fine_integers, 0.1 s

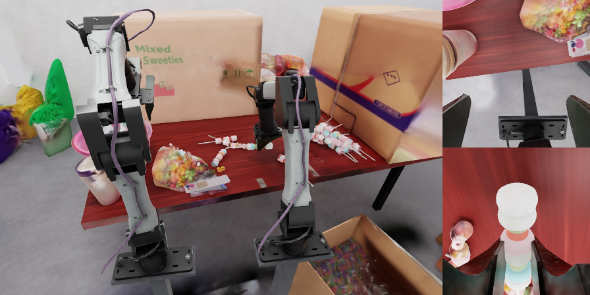R 416 -198 69, 11 -20 -97, -99 3 -11, 21. L 272 232 309, 47 0 -89, -2 -100 -1, 87. Camera -377 59 637, 81 -10 -58, -12 -99 0
41607,-19813,6884,21138,-22127,3374,2097,27223,23204,30925,-30475,327,-7526,8700

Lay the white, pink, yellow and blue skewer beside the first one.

41739,-19840,6668,21112,-22100,3426,1842,27206,23191,30940,-30480,322,-7531,8700
